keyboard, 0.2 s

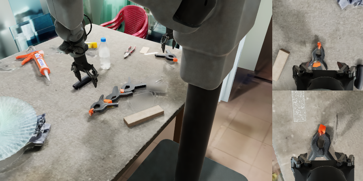R 210 714 1467, 0 100 0, -79 0 -61, 85. L -213 609 915, 10 98 15, -84 0 54, 89. Camera 772, 0 58 82, 100 0 0

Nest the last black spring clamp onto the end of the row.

R> f4 w2 e1
